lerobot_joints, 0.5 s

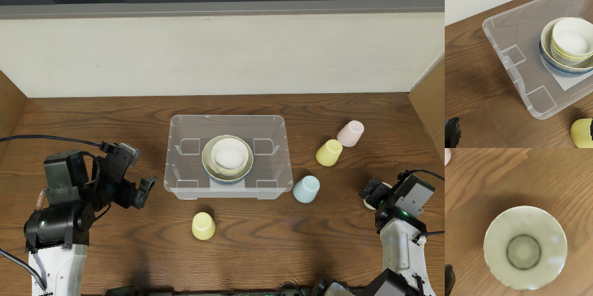R joints -39 75 42 -14 1 0, 269 -479 125, 50 -44 -74, -66 -75 0, 92. L joints 8 60 67 -53 29 27, 290 214 287, 67 -38 -64, -49 -87 0, 93. Camera 21 20 883, 49 -2 -87, -3 -100 1
{"right_j1.pos": -39.0, "right_j2.pos": 74.8, "right_j3.pos": 41.5, "right_j4.pos": -14.3, "right_j5.pos": 1.0, "right_j6.pos": -0.2, "right_grip.pos": 99, "left_j1.pos": 7.7, "left_j2.pos": 60.3, "left_j3.pos": 66.9, "left_j4.pos": -52.6, "left_j5.pos": 28.9, "left_j6.pos": 26.7, "left_grip.pos": 99}

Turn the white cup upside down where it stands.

{"right_j1.pos": -39.2, "right_j2.pos": 85.3, "right_j3.pos": 40.5, "right_j4.pos": -2.7, "right_j5.pos": 1.1, "right_j6.pos": -0.4, "right_grip.pos": 100, "left_j1.pos": 7.7, "left_j2.pos": 60.3, "left_j3.pos": 66.9, "left_j4.pos": -52.6, "left_j5.pos": 28.9, "left_j6.pos": 26.7, "left_grip.pos": 99}
